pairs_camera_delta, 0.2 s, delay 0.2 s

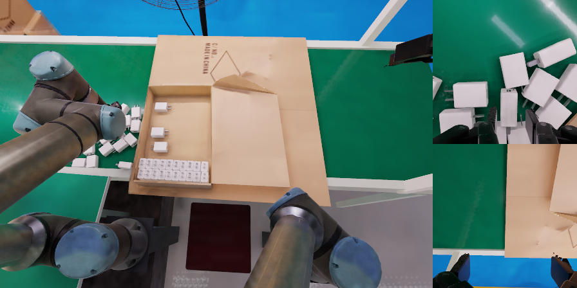R 376 -158 398, 5 -16 99, -100 -3 5, 87. L -372 -63 764, 3 36 93, 77 -60 21, 34. Camera 750, -2 -36 -93

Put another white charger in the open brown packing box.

R: grip=+1 | L: position x=-2 y=+3 z=+7 rotation rx=+0.1 ry=+0.1 rz=+0.2
